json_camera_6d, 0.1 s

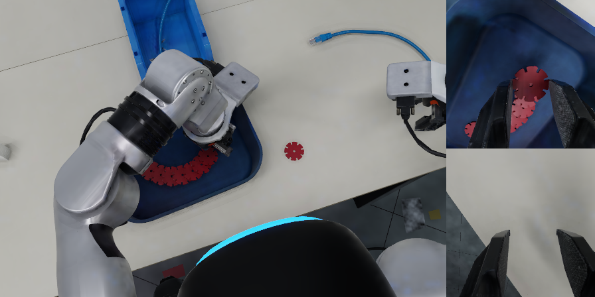R 300 -53 669, -10 30 95, 13 -94 31, 41. L -12 -19 669, 10 18 98, 79 58 -19, 31. Camera 693, 0 -30 -96
{"right": {"position": [0.300, -0.053, 0.669], "rotation": [-0.986, -0.155, -0.054, 0.131, -0.943, 0.306], "gripper": 0.041}, "left": {"position": [-0.012, -0.019, 0.669], "rotation": [0.600, -0.795, 0.086, 0.793, 0.577, -0.193], "gripper": 0.031}}

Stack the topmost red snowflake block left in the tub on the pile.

{"right": {"position": [0.299, -0.053, 0.669], "rotation": [-0.986, -0.155, -0.054, 0.131, -0.943, 0.306], "gripper": 0.040}, "left": {"position": [0.028, -0.027, 0.634], "rotation": [0.732, -0.681, 0.011, 0.664, 0.710, -0.234], "gripper": 0.025}}
